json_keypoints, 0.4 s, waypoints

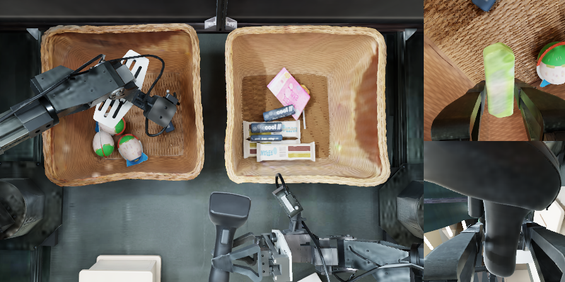R -53 9 240, -1 100 -2, -1 -2 -100, 37. L 256 212 74, 7 11 -99, -89 46 -1, 25. Camera 115 20 801, 5 0 -100, 1 -100 0
{"right": {"points": [-51.1, -111.2, 242.3, -52.4, 9.3, 269.0, -52.8, 8.3, 211.5]}, "left": {"points": [247.0, 197.9, 193.1, 235.7, 222.0, 74.0, 276.0, 201.3, 74.5]}}

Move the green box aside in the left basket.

{"right": {"points": [-50.8, -111.3, 242.3, -52.3, 8.9, 250.1, -52.5, 8.5, 230.1]}, "left": {"points": [249.7, 199.9, 147.6, 250.5, 225.1, 29.9, 267.7, 215.0, 29.5]}}
